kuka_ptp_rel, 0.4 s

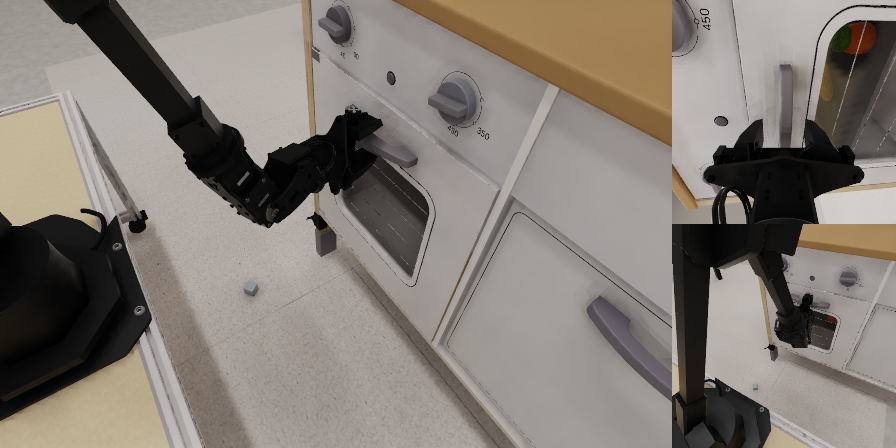R joints -15 25 45 -35 -67 -79, 385 -19 453, 96 26 -11, -10 -3 -99, 43. Camera 151 -314 742, 35 54 -76, 84 -54 0

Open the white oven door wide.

PTP_REL {A1 0.87, A2 0.98, A3 -1.43, A4 1.15, A5 0.31, A6 -0.37}
GRIP(42.5)
